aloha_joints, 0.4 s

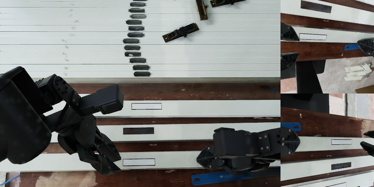R joints -11 -63 38 -145 -10 56 50, 269 -104 51, 0 50 -86, 100 0 0, 0. L joints -38 52 -54 -129 16 70 -74, 254 102 67, -39 -48 -79, -90 0 44, 27. Camera 157 43 781, 35 0 -94, -1 -100 0
[-0.658, 0.899, -0.938, -2.252, 0.274, 1.214, -1.300, 0.25, -0.200, -1.092, 0.662, -2.533, -0.172, 0.977, 0.871, 0.00]

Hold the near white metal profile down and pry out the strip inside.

[-0.665, 0.881, -0.963, -2.263, 0.271, 1.259, -1.301, 0.26, -0.200, -1.092, 0.662, -2.533, -0.172, 0.977, 0.871, 0.00]
